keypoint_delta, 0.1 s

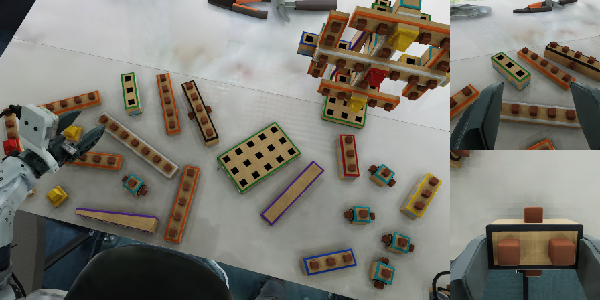R 402 640 -25, 7 94 34, 97 2 -25, 63. L -252 543 280, 50 31 81, 85 -1 -53, 55. Camera 687, 0 92 38, 100 0 0

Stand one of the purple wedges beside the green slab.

R501510499539501489460499509 L500500500504500498496500503
